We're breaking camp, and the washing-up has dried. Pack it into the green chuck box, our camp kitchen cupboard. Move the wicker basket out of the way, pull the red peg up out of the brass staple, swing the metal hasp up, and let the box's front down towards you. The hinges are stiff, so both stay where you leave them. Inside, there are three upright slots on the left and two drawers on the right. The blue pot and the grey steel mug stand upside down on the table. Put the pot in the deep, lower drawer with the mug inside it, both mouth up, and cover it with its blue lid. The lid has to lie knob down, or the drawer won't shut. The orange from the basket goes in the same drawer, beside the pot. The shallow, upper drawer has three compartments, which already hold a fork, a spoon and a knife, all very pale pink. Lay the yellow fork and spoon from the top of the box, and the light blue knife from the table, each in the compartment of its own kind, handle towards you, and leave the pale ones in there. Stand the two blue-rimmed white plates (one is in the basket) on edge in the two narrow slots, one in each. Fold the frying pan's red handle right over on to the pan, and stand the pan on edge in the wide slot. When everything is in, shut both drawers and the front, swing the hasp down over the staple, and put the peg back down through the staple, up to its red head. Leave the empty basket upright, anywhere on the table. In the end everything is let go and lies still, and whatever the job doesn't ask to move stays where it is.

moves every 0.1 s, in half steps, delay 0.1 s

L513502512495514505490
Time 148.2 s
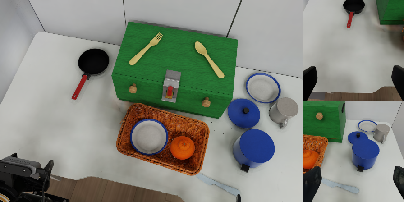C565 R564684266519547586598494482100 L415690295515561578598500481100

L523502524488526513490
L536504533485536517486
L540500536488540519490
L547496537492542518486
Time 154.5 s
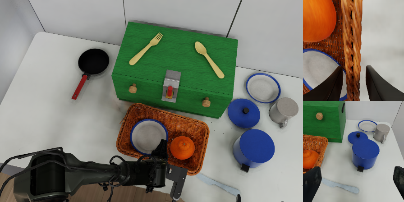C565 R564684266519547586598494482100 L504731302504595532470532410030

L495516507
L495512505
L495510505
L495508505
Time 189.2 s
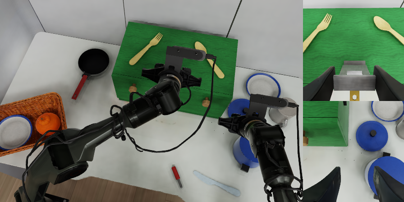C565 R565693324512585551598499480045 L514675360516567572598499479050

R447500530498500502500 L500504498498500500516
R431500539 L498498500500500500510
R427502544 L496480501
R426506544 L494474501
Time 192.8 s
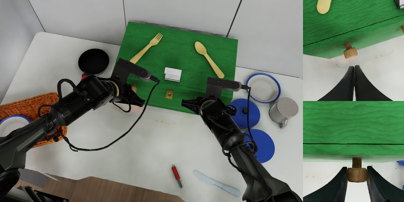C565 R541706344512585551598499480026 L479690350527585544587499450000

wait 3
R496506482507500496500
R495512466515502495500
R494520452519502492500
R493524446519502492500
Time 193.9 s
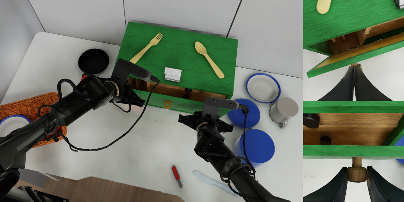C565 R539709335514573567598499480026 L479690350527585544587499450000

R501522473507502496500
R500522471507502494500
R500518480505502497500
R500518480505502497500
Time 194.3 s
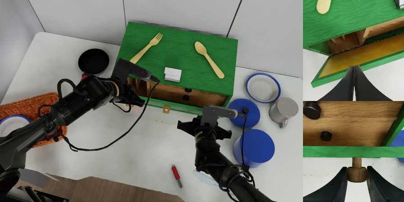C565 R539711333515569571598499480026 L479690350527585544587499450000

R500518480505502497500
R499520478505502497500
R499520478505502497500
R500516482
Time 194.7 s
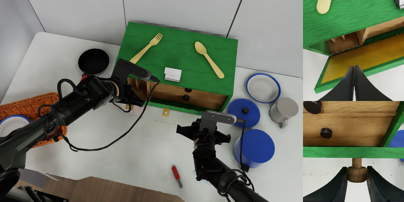C565 R538712330516566574598500480026 L479690350527585544587499450000

R501514487
R502510491
R502508491
R503508493
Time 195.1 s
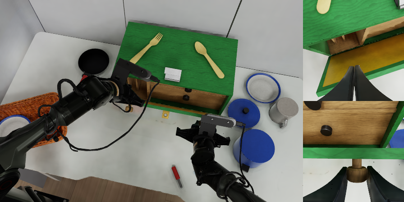C565 R538713329515564575598500480026 L479690350527585544587499450000

R503508493
R503508493
R503506495499502496520
R504504497500502498520
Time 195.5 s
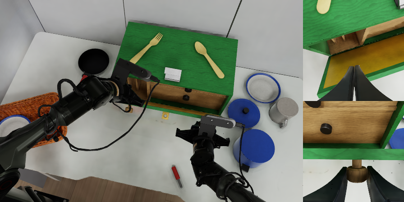C565 R538714328516565574598499480030 L479690350527585544587499450000

R502498502502502498511
R504494507
R501494506
R499494506
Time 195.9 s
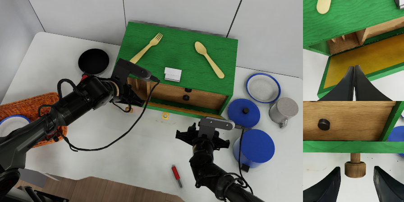C565 R538715328517565574598498479045 L479690350527585544587499450000

R499492506
R499494506
R499494504
R499496504
R498496502
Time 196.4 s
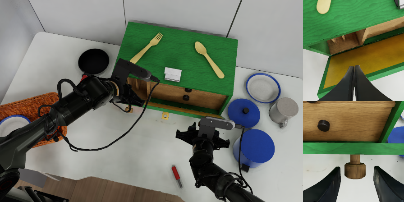C565 R538715328517565574598498479045 L479690350527585544587499450000

hold
hold
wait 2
R502478481 L501518506495500505500
R504454462 L502538510491500508500
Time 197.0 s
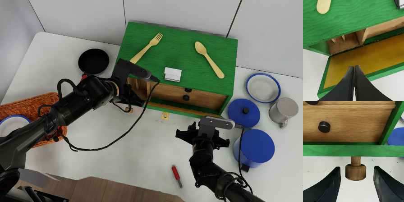C565 R538714328517564574598498479045 L479691350527586544587499450000

R508440449 L503550514488500509500
R522438448 L503556514488500509500
R535440452 L503554514489500506500
R535454462494498499500 L502544510493500504500
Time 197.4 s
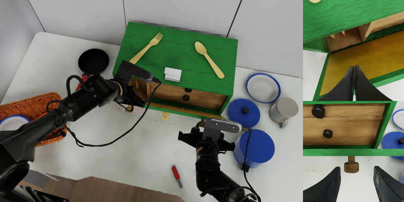C565 R539703322517563576598499479045 L479699351523589539587500450000

R531452483491496498500 L503544504495500503500
R531444504491494498500 L502550498
R515442534491488498500 L498552482493500504500
R501448555489482498500 L494550473491500506500
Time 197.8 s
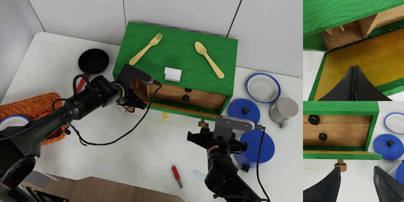C565 R545695321517566573598497480045 L480705352522590537586499450000

R491468547491484498500 L492540473489500506500
R487478554491482498500 L490542463488500509500
R483480565492480500500 L490544453484500512500
R486480560494480499500 L491540455486500509500
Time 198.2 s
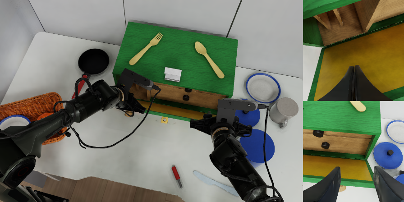C565 R545689329514570570599494487045 L479710349521592534587499450000

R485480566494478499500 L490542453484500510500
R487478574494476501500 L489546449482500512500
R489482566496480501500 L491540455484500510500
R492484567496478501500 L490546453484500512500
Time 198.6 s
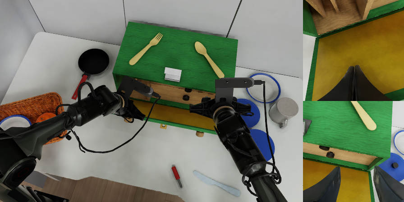C565 R544685340506573568600492499045 L478714344518594529586499450000

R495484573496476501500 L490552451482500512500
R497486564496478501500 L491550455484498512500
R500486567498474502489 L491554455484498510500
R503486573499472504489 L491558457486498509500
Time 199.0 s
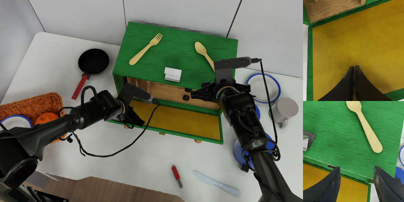C565 R543683351499576566599492511043 L477720340515596525586499450000

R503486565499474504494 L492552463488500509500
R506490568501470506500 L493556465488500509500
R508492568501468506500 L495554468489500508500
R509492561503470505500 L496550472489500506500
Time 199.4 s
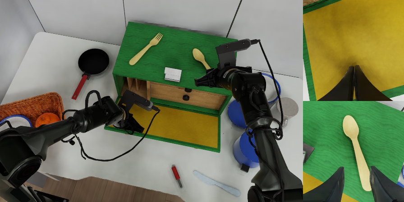C565 R545682361487577563597495526035 L475726336512597520586500450000

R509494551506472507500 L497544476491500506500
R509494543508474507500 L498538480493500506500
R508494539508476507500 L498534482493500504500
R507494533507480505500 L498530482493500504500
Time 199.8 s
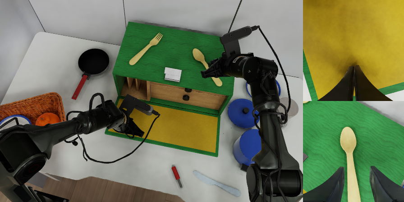C565 R547683370476576560591497540035 L475732334511598518587500450000

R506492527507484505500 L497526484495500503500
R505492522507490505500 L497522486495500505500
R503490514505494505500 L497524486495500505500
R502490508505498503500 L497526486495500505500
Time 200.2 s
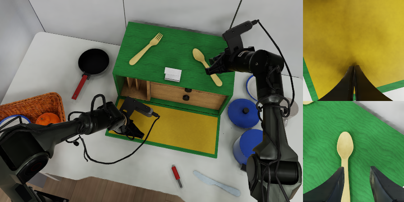C565 R548684373469575559588498548035 L475734333510598516587499450000

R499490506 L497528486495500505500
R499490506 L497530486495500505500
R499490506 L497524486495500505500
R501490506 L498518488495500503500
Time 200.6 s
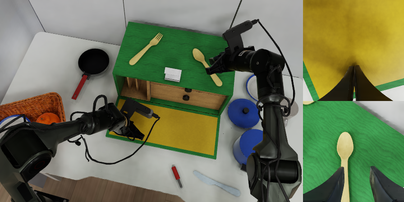C565 R548684373469575558587499549035 L475737333510598515587499450000

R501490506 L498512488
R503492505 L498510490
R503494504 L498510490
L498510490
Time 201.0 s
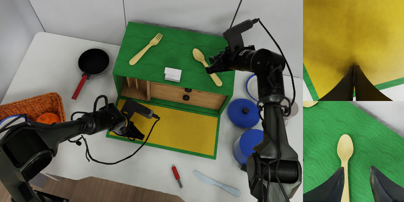C565 R548683374468574559587499549035 L475737332509598515587499451000

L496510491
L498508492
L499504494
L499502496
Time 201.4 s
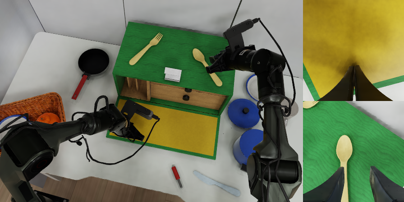C565 R549683374468573560587498548035 L475738332509599514587499451000

L499502496
R497492486 L517480505506500501514
R495484475498502500500 L535456513514496499508
R495480468 L543446520516496497500
R490492470496500499500 L556438533525494493508
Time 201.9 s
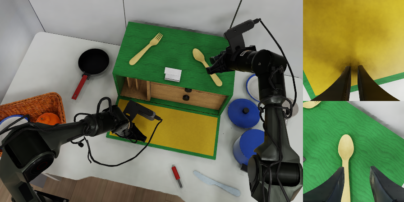C565 R548681372468573560588498548035 L477736331508598515587500451008

R486510470493500497500 L564436540529492492510
R482524471491500496500 L572434542532490489506
R483522479493498497500 L552450534525492491500
R489512488 L550450532525492491511
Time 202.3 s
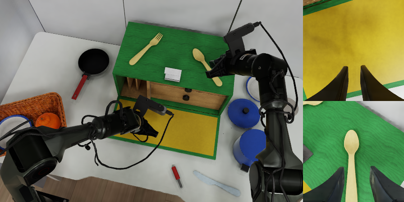C565 R547681368469575559588499548035 L487729335512595529589503454016

R494506493 L554446534527492490511
R495504495 L567436535532490489506
R495504495 L571432536536490486500
R495504495 L573430538538488486500
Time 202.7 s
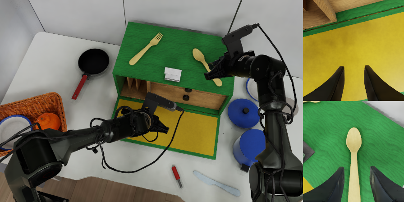C565 R547681367469575558588499548035 L497722339514590541591505458026

R495504497 L565436535534488487500
R498502498 L565434535536488484516
L564430534537488482516
L555438529534490485508
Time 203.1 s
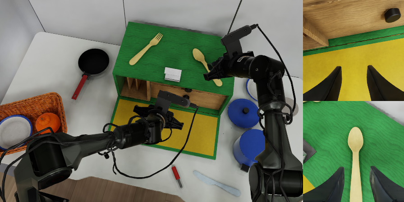C565 R546682367469575558587499549035 L508715343518580557593505464037

L560434530537490482500
L562430532541488481500
L549438527533490483500
L550436524535490482500
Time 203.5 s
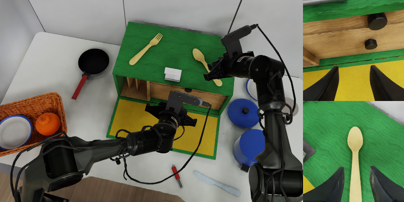C565 R546682367469575558587499549035 L519708346521566572595503469041

L548434525537490480500
L543438522533492481500
L526450517522494487500
L511462514514496491500
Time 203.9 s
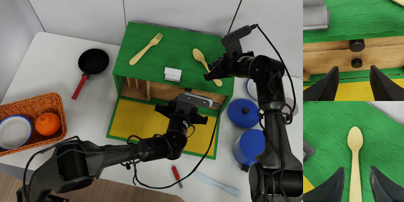C565 R546682367469575558587499549035 L525704348523555581596501472041

L505474525509496494500
L507484533507496494500
L509488541507496496500
L505484536507498496500
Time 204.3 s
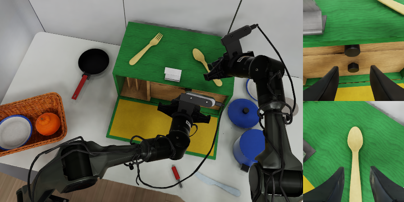C565 R546682367469575558587499549035 L527704349523553582596500472041

L505480534507500496500
L505478532507500494500
L507478531507500494500
L507480531505500497500
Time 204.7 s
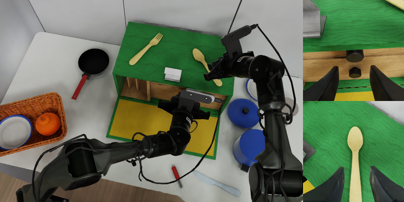C565 R546682367469575558587499549035 L527706353522552582596500474041

L507480531505500497500
L506480529505500497500
L505480525505500495500
L504478520505500495500
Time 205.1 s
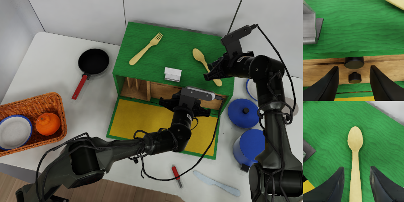C565 R546682367469575558587499549035 L528707355522552582596501474041

L501476516505500495500
L501472514505500497500
L501472514505500497500
L501472516505500497500
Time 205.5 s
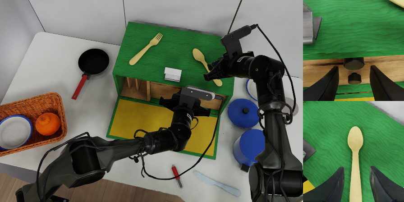C565 R546682367469576558587499549035 L528707356522552582596500473041

L501476512505500497500
L500482508504500497473
L501486504504500497473
L502490502502500498484
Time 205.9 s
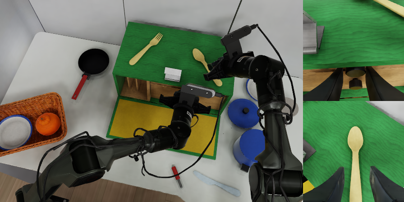C565 R546682367469576558587499549035 L528706357523551583596500473027

L498490502502500498490
L498490502502500498490
L498492502502500500490
L500492502
L500492502
L500492502
L498492502
L500492502
L500494502
L500494500
L500494500
L500494502
R493522508 L497496484498500500490
R485542517 L493496469494500501490
R482556522 L489498449490500502490
R485564524 L486498433486500503490
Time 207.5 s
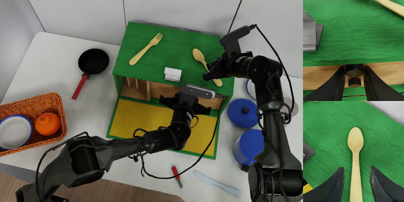C565 R545684368469575558587498549035 L528706356523551583596500473024

R486562521 L483500418482498504490
R488556521 L481500410480498504490
R491540514 L480500404478498505490
R494524509 L479500402478498505490
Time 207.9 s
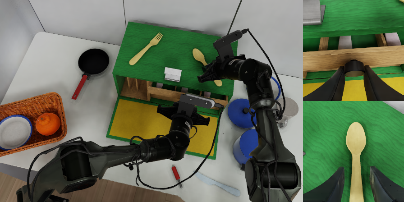C565 R544692371470576558587498549035 L526706345522558579596501472025

R495514505 L479502400478498503490
R495510503 L479502400478498503490
R495510503 L479502400478498503490
R495510503 L479502400478498503490
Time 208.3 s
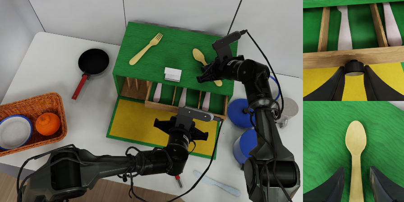C565 R543693372469576558587498549035 L523706332520565573596501472025

R496510501500500500473 L479502402478498503490
R498508500498500500473 L481502408480498502490
R500504500498500500486 L484502426482498502490
R500502500500500500494 L486502435484498501490
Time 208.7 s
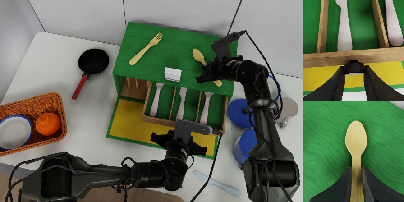C565 R543694372469575558587498549014 L520706320519572567596501472025

R500502500500500500494 L488502443486498501490
R500502500500500500494 L488502445488498501490
L490502451490498500490
L491502455490498500490
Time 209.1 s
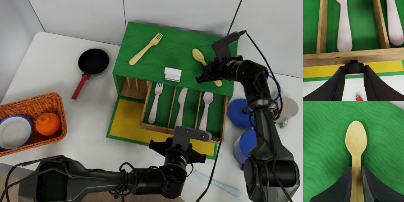C565 R543694372469575558587498549014 L519706314518575564596501472025

L491502459490498500490
L491502459490498500490
L491502459490498500490
L491502459490498502490
